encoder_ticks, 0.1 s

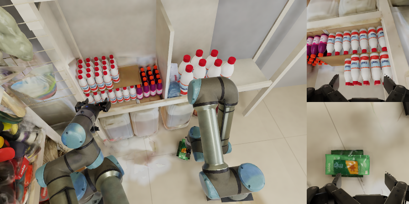R joints 95 -27 144 -208 -90 -67, 284 -222 179, -1 0 -100, -96 30 1, 87. L joints -62 -33 -152 -30 65 18, 372 300 744, 85 -1 -52, 3 100 1, 87. Camera -131 47 1477, 54 -3 -84, -5 -100 0
3126,1742,3687,-315,1020,1283,87,1340,1671,319,1706,2790,2249,87

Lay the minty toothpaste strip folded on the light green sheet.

3126,1729,3691,-306,1020,1283,88,1340,1671,319,1706,2790,2249,87
